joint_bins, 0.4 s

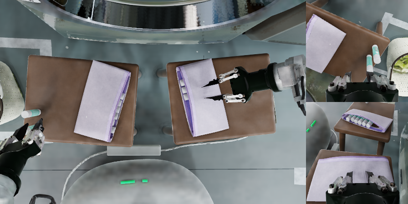R joints 14 38 -72 67 40 18 -67, 459 -197 288, -17 68 -71, 97 25 0, 30. L joints -20 -15 75 -135 48 3 69, 382 248 366, 46 5 -88, -30 95 -11, 36. Camera 452 -2 956, -3 -6 -100, 0 -100 6

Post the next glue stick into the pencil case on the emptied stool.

128 128 128 128 128 128 128 79 132 133 136 128 153 122 125 95
